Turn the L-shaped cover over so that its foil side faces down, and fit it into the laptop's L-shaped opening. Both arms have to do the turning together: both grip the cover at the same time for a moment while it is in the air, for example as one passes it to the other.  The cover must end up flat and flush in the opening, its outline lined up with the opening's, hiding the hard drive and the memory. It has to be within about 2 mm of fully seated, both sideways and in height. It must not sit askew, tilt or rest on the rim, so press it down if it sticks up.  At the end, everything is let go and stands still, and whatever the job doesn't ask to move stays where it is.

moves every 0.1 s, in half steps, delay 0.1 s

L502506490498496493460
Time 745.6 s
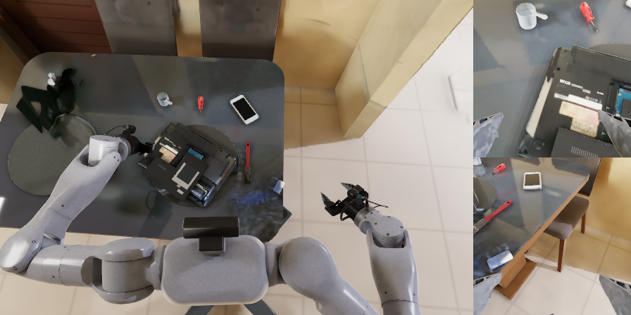C568 R585756328464558574590501543082e591688211 L414756371515582555597499476082e372698263

L504512483496492484460
L508526461489484468465
L513538441485476455484
L509546432483474454494
L507548430481476454500
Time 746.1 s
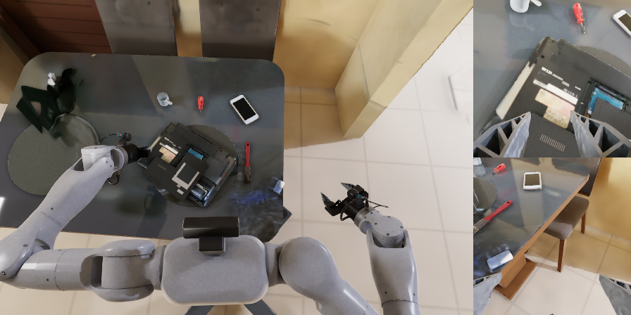C568 R585756328464558574590501543082e591688211 L418761362533578553593465493034e370689259

L508550428481476454500
L506552427481474454500
L508552426479474451500
L510552428479474451500
L509552430481474452500
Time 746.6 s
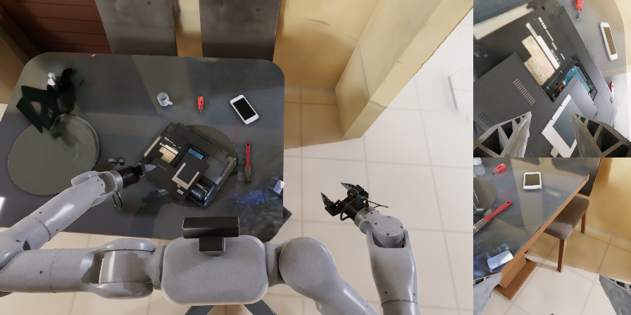C568 R585756328464558574590501543082e591688211 L423771346556565552566427520034e370678257

L512550429482474450500
L512546435482476456500
L510542443485480461500
L508528461490486473500
L505524472492490483500
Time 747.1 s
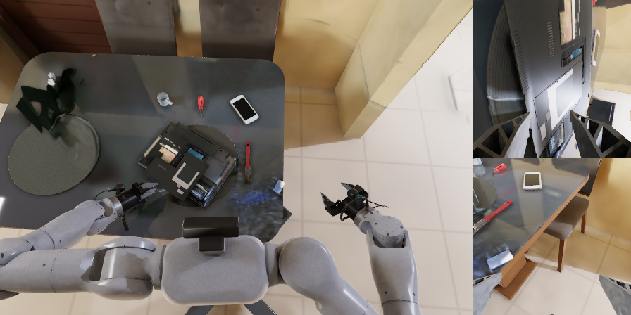C568 R585756328464558574590501543082e591688211 L426780332566548557530413539034e370683256

L503510488496496491500
L502506492
hold
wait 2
L507510504
L514518510
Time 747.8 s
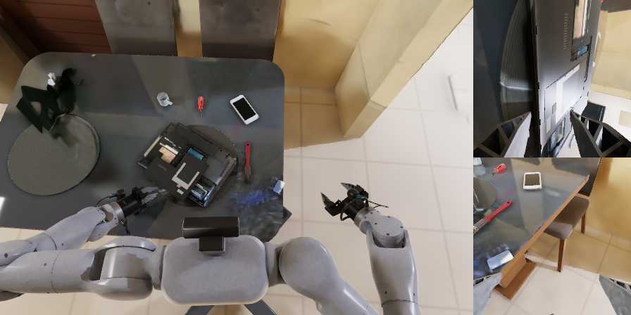C568 R585756328464558574590501543082e591688211 L426782330567547557526413541034e370687255

L522520520
L525522525
L529520526
L528516528
L521510524
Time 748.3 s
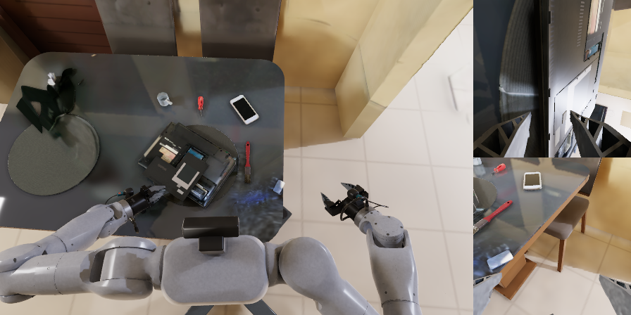C568 R585756328464558574590501543082e591688211 L433788335567547557526413541034e371695254

L512504517
L506502510502498500466
L501498504502498500466
L502498500500500500480
L500502500498500501493
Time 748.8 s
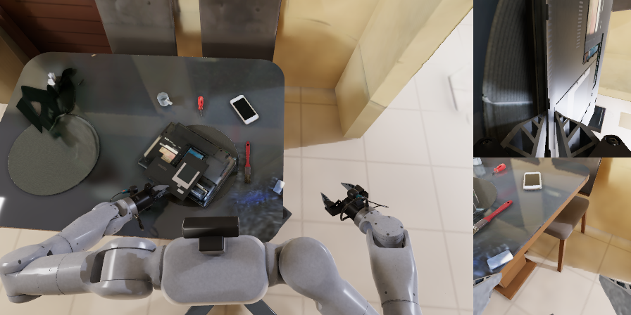C568 R585756328464558574590501543082e591688211 L434789337567546559525412541007e372699254

L500502500500500502493
L498502500500500502493
hold
hold
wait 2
R488500507497502503460 L500490500510500494493
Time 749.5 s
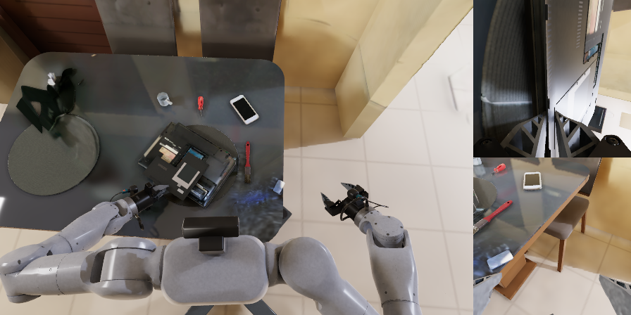C568 R585756328464558574590501543082e591688211 L434789337567546558525412541007e372699254

R478498515496502507460 L500478500517500488493
R445494531492504515460 L500472498522500485494
R421492544487508519479 L501470496525500484495
R403488548486506523491 L500472500525500490500
R401488547486506523500 L501472502525500498500
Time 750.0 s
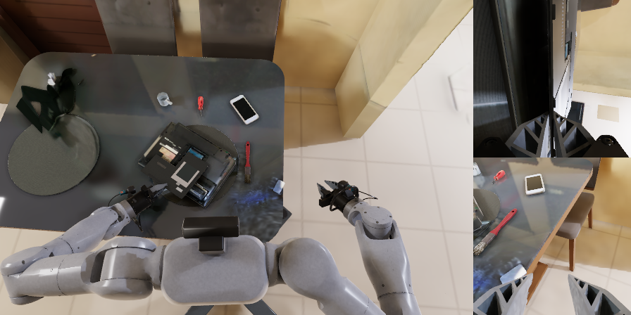C568 R571755335462560570592517535029e595691217 L434782337571527565516404522003e372700253

R400488543486506523500 L501460513536500521497
R398486538486504523500 L499452520545500540497
R399488534486504523500 L501448521548500547497
R397488532486506523500 L501452519548498547497
R396488527484506521500 L502456517545496549497
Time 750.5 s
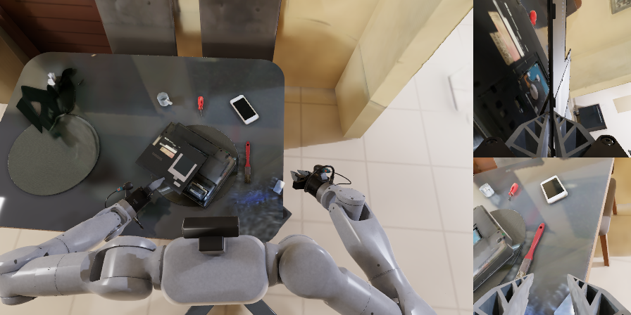C568 R548754344455561565588542522028e602697231 L433772342561523576550414486003e371695253

R395486525486504521500 L502460517545496549497
R396484521486504521500 L504464516545496549497
R397488515486506521500 L503470513544492548497
R394488510486504521500 L503472511541492550497
R396490505485504519500 L505478512539492549497
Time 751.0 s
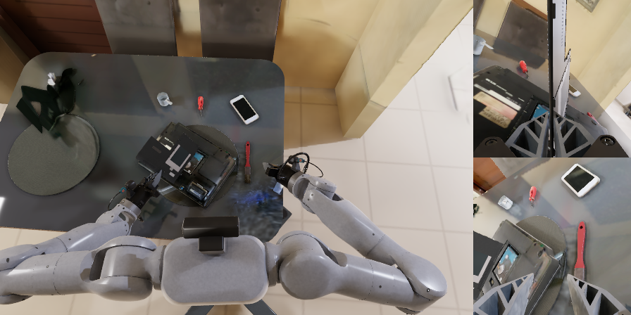C568 R522751349446558561577564506028e607691257 L431765347545516588584460464003e371693253

R401490502486502515500 L505480514539490551497
R393502491484500515500e444390688 L505484514539490551497
R382510478482498516500e437462649 L507488512536492552497
R385508473481502520500 L503496511534490554497
R390502476482504520500 L501498511533490556497
